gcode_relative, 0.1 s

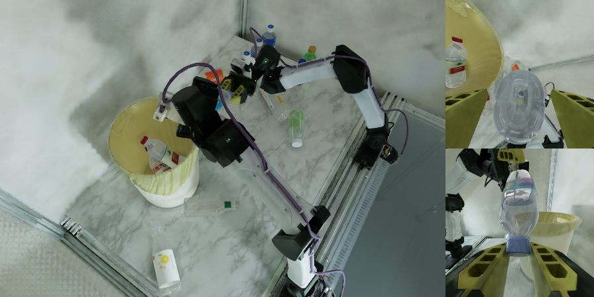R 464 4 297, 2 99 14, 100 -2 -2, 28. L 474 150 414, 68 -57 -46, 0 -62 78, 92. Camera 128 518 1029, 29 -42 -86, -83 -56 -1

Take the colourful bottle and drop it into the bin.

T1 G91 G1 X-0.6 Y-0.2 Z0.3 A0.0 B0.0 C0.0 S21.9
T2 G91 G1 X-1.4 Y1.2 Z-0.2 A-0.2 B0.4 C-0.3 S93.0
